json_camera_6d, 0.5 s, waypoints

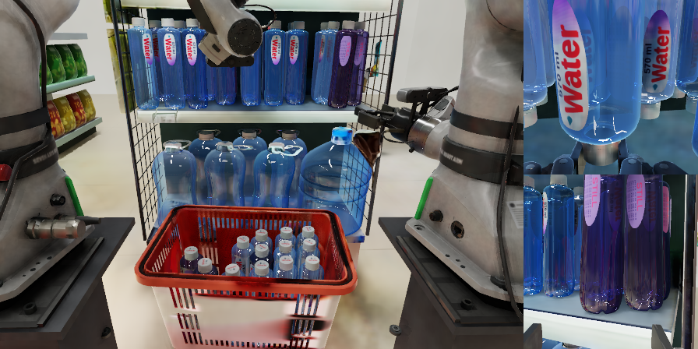R 286 -175 874, -41 -45 79, 91 -15 39, 89. L -112 -434 925, -23 -48 84, -97 9 -22, 30. Camera 735, 1 -92 -39
{"right": {"position": [0.286, -0.175, 0.874], "rotation": [0.058, -0.879, -0.474, 0.908, -0.150, 0.390], "gripper": 0.089}, "left": {"position": [-0.112, -0.434, 0.925], "rotation": [-0.031, 0.871, 0.490, -0.972, 0.087, -0.216], "gripper": 0.030}}

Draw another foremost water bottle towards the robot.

{"right": {"position": [0.286, -0.175, 0.874], "rotation": [0.056, -0.879, -0.473, 0.908, -0.152, 0.390], "gripper": 0.089}, "left": {"position": [-0.111, -0.437, 0.921], "rotation": [-0.035, 0.867, 0.497, -0.972, 0.085, -0.218], "gripper": 0.000}}
